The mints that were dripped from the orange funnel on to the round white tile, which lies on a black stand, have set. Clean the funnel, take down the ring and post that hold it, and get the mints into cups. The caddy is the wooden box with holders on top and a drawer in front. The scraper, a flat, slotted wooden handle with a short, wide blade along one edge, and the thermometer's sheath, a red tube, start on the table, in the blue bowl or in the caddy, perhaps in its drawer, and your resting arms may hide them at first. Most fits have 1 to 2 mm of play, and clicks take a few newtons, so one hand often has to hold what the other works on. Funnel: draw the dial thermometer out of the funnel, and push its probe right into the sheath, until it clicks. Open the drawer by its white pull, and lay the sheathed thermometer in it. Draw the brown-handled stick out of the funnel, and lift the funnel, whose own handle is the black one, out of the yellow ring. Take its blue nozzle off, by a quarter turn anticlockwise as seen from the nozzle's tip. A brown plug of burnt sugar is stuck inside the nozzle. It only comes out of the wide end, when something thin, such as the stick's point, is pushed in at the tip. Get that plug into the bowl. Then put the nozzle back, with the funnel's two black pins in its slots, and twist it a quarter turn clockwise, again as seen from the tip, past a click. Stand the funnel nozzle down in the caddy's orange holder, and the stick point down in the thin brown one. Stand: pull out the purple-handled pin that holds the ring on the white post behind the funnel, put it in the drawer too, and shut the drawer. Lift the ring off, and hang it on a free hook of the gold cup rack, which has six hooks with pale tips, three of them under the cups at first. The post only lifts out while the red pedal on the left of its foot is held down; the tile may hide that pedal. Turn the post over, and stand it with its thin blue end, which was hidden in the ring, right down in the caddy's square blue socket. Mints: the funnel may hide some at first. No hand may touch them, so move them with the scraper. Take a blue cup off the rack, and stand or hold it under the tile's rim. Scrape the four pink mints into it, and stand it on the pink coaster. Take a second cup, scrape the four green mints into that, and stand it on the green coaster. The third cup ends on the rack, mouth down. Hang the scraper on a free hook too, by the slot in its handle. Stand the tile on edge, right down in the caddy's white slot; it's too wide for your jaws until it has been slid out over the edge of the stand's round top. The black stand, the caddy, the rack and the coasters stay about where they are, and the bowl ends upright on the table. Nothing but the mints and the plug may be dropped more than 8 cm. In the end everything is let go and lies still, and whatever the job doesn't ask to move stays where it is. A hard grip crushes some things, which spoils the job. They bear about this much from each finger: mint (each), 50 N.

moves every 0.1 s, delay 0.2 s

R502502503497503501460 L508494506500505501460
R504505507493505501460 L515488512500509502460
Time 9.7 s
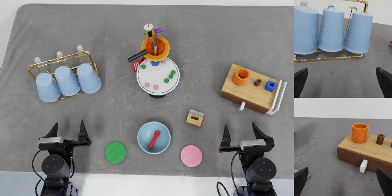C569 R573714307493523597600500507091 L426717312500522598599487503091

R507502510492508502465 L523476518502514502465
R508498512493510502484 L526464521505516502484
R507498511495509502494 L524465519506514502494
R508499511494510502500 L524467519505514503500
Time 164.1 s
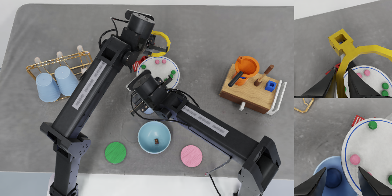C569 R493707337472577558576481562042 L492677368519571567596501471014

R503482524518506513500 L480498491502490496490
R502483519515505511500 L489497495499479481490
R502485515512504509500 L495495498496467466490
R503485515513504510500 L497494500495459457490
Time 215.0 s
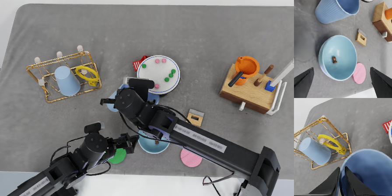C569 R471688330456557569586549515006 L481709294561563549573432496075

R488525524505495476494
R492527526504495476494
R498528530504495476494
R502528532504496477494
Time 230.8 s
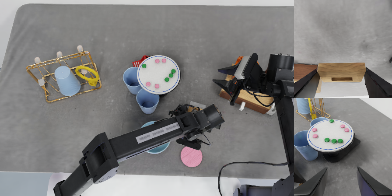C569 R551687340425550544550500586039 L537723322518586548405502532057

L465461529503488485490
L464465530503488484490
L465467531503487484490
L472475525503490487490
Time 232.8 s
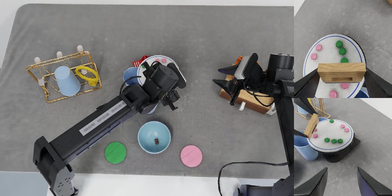C569 R551687340425550544550500586039 L511697342532574560559534427057

L490502512497485484490
L487501515501492491490
L490497514503495492490
L493497511504496493490
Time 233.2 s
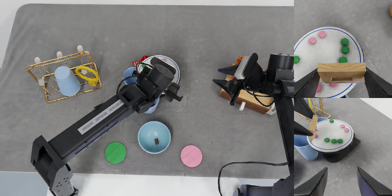C569 R551687340425550544550500586039 L509699344533572561585506447057

L494497510503497495490
L496496508503498496490
L496497507502498496490
L496497507502498496490
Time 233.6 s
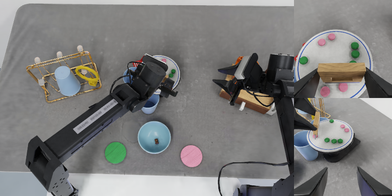C569 R551687340425550544550500586039 L506699347534569564587502451057

L495498508502497496490
L495498508503497496490
L498497506502498497490
L500496504502499497490
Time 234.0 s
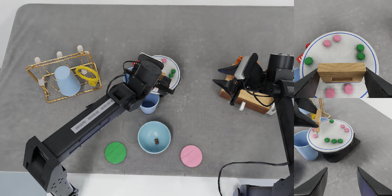C569 R551687340425550544550500586039 L503700349534568565588500453057

L501496503
L501496503
L501497503
L500498503
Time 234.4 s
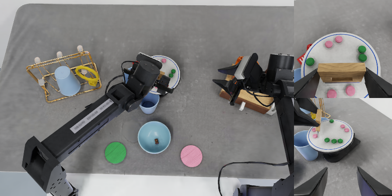C569 R551687340425550544550500586039 L503699349535567566589499454057

L500498502
hold
hold
hold
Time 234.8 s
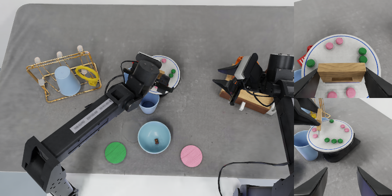C569 R551687340425550544550500586039 L503699350535566567589499454057

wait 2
L500506500
L499513500502500500490
L498512497
L497506496
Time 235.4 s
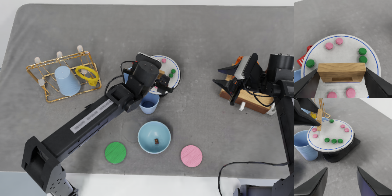C569 R551687340425550544550500586039 L503700350535565567589498454057

L496500492
L494499488
L493500485
L492499484
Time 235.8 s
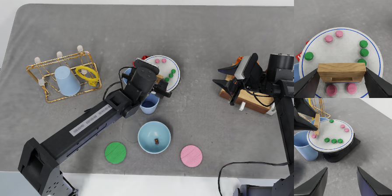C569 R551687340425550544550500586039 L502703347536564567589498454057

L492499486
L493500488
L496500493
L498500498
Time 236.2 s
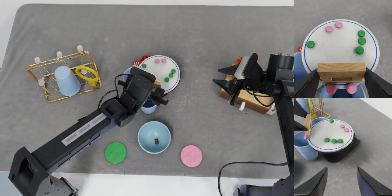C569 R551687340425550544550500586039 L499703341536564568589499454057

L499491502
L500481504
L503482513500498500490
L504491520
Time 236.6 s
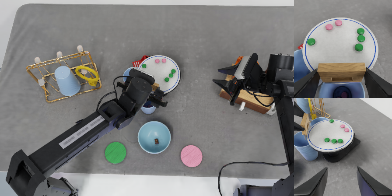C569 R551687340425550544550500586039 L499701340536564568589498454057

L506502529499497502490
L509504534499497502490
L509503531
L509503531499498501490
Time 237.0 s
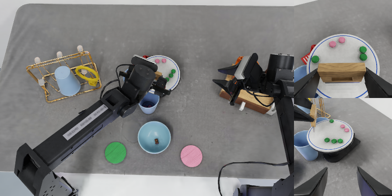C569 R551687340425550544550500586039 L501696349535563569590498457057

L510503533
L510504532499498502490
L508505527
L506505522
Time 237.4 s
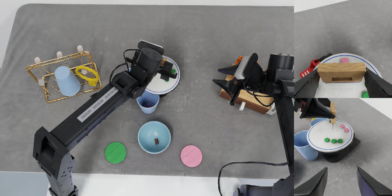C569 R551687340425550544550500586039 L506696362533563571591497460057

L504505519499499502490
L503505515
L503506512
L502506509499499502490
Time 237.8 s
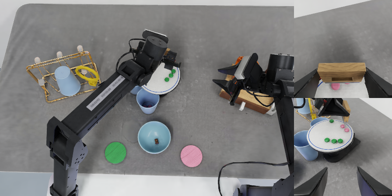C569 R551687340425550544550500586039 L508695370531563571592498461057

L502508508
L502509507
L502509507
L501509508
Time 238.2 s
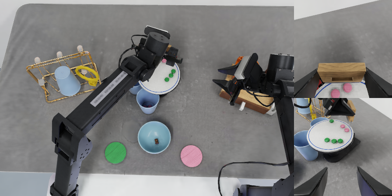C569 R551687340425550544550500586039 L510696374531563571592498462057

L500508507
L499507505
L499506502
L500506501
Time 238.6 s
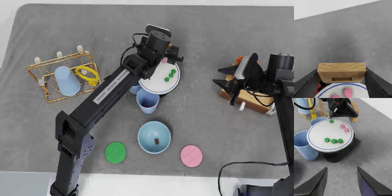C569 R551687340425550544550500586039 L510697376531563571593498462057

L500506501
L500506501
L500505501
L499502501
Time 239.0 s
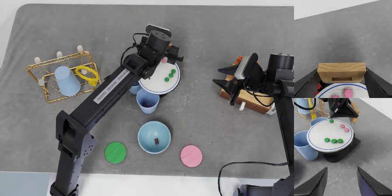C569 R551687340425550544550500586039 L510698376530563571593498462057

hold
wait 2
L500508501499499500490
L499515501
L498515497
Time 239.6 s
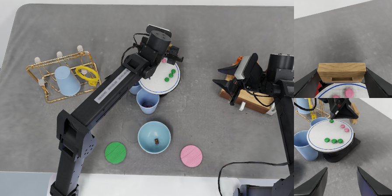C569 R551687340425550544550500586039 L510699376530564571593499462057

L497509493
L495500486
L493499478
L492500473
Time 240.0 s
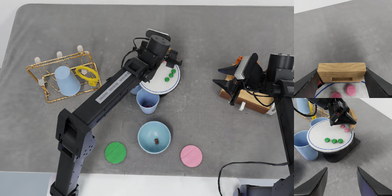C569 R551687340425550544550500586039 L509703375529565571593499463057

L491500471
L490500470
L491499469
L490499469
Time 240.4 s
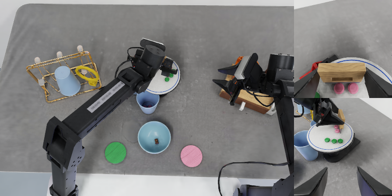C569 R551687340425550544550500586039 L504703366528564571593500464057

L490500470
L490500470
L491499470
L491499471
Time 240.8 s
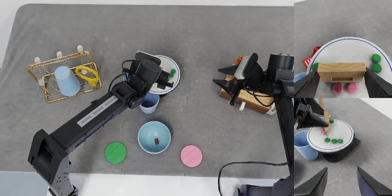C569 R551687340425550544550500586039 L501703354528564571593500463057

L491499473
L491499477
L493499481
L496499489
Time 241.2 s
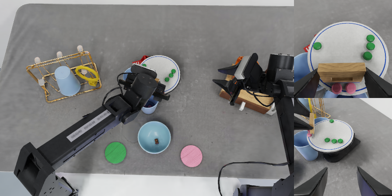C569 R551687340425550544550500586039 L498703344529564571593500462057

L498499495
L499490498
L500481500500501500490
L504480502500506500490
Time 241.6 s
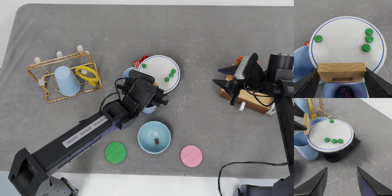C569 R551687340425550544550500586039 L497703341529565571593500463057

L507486503500510499490
L511495502500516500490
L516497502500521500490
L518498503501523500490
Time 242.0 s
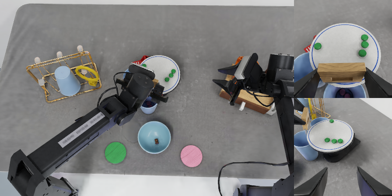C569 R551687340425550544550500586039 L498698342534565568590500456057

L519498504501523499490
L519498504501523499490
L519497503501524499490
L518498501501523500490
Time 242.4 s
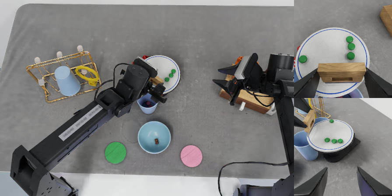C569 R551687340425550544550500586039 L503698344550565557576499435057

L516499500501522500490
L513500499501518500490
L511500499500515499490
L513499500500517499490
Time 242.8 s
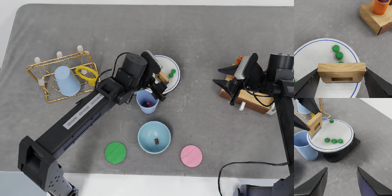C569 R551687340425550544550500586039 L509698345563565543556500417057

L514499500500520499490
L515501499500523500490
L515501499500524500490
L515502498500524500490
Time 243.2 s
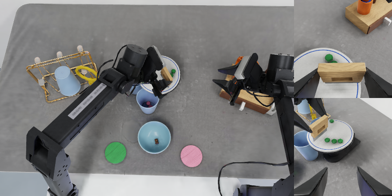C569 R551687340425550544550500586039 L513698347571565529538500408057

L514501497499522500490
L510501495499516499490
L507502495498513499490
L508501497499513499490
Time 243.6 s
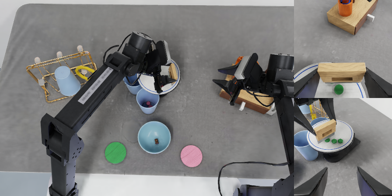C569 R551687340425550544550500586039 L518698348575565510513501401057

L508501497499514499490
L506501495498511499490
L506501495497510499490
L507501497498511499490
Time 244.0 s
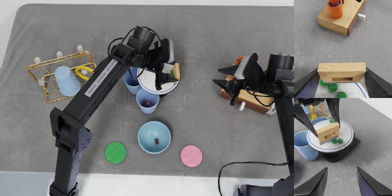C569 R551687340425550544550500586039 L521698349576565500499501400057

L504502495497509499490
L501503494497505499490
L501500495498502499490
L502499496498502498490
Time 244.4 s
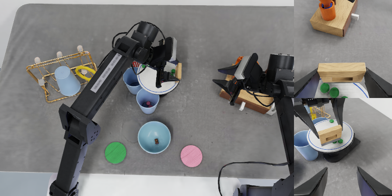C569 R551687340425550544550500586039 L523699349575565493490501401057

L502499496498502498490
L502499496498502498490
L501500497
hold
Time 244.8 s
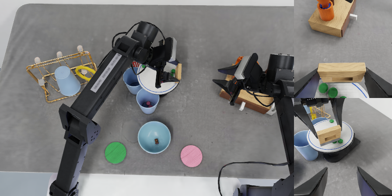C569 R551687340425550544550500586039 L523699348576565491488500401057

hold
hold
hold
hold
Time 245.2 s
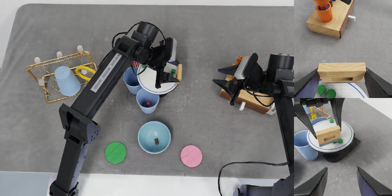C569 R551687340425550544550500586039 L523698348576564490488499401057

hold
L500507500
L499514500
L496510501
L492500503
L485500503
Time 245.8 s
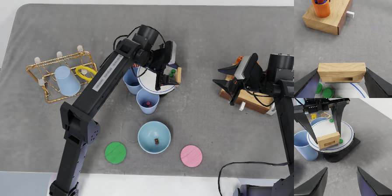C569 R551687340425550544550500586039 L523703347576564488487497401057

L478499504
L472500504
L470500503
L469499502
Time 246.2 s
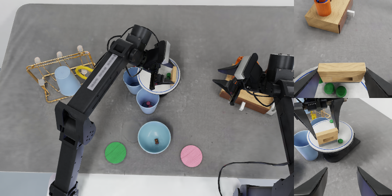C569 R551687340425550544550500586039 L518703348577563489487498401057

L469499501
L469500501
L470499501
L470499501
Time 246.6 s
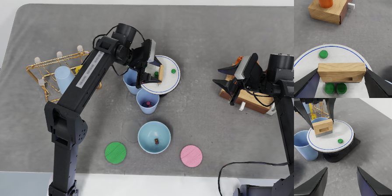C569 R551687340425550544550500586039 L506703350577563489487498401057

L469499500
L471499499
L473499499
L478499499
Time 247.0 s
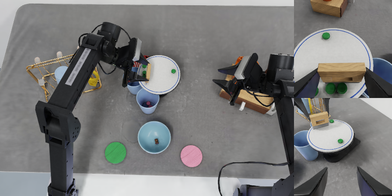C569 R551687340425550544550500586039 L495703351577563489488499401057

L482499498
L489499498
L494499498
L499489498500499502490
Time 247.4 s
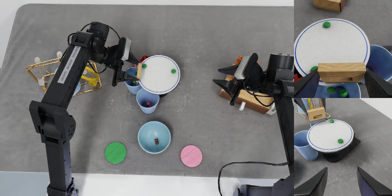C569 R551687340425550544550500586039 L488703352578562489487499401057

L502480498
L513482499500498502490
L522491499499497502490
L530498502498495502490
